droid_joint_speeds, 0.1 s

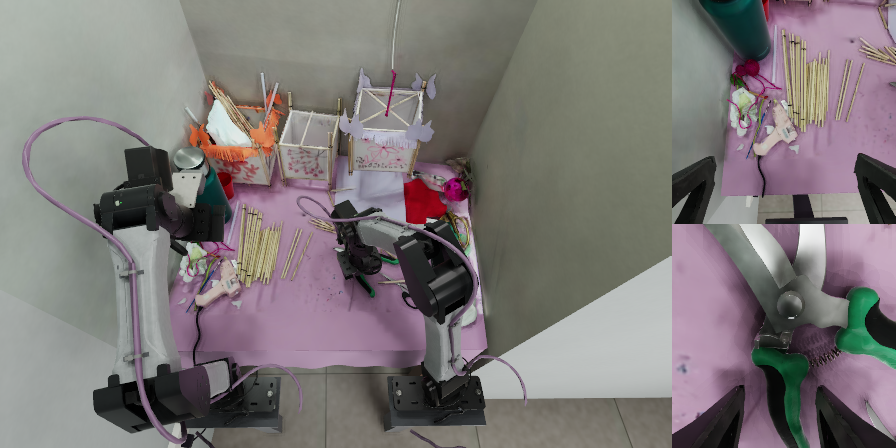R joints 29 114 70 -46 0 10, 302 -65 19, 0 -1 -100, 33 -94 1, 45. L joints 12 74 90 -79 5 12, 272 274 307, 45 0 -89, -2 -100 -1, 90. Camera -117 10 932, 53 -2 -85, -1 -100 1

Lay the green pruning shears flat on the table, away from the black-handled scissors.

[0.01, 0.01, 0.00, 0.00, 0.00, 0.01, 0.49, 0.00, 0.00, 0.00, 0.00, 0.00, 0.00, 0.00]
